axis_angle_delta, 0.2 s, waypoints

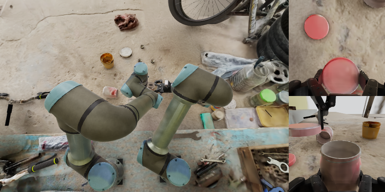R 570 -96 62, 17 93 -34, 98 -18 0, 59. L 507 -32 137, -1 -3 -100, 96 26 -1, 69. Camera 73 -5 1132, 38 -4 -93, -5 -100 2

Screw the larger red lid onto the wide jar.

right position: 0.0 0.0 0.0; rotation: 0.23 0.68 -0.70 0.1; gripper: 4.3
left position: 3.9 -4.2 1.6; rotation: 0.06 0.01 1.00 9.8; gripper: 5.3
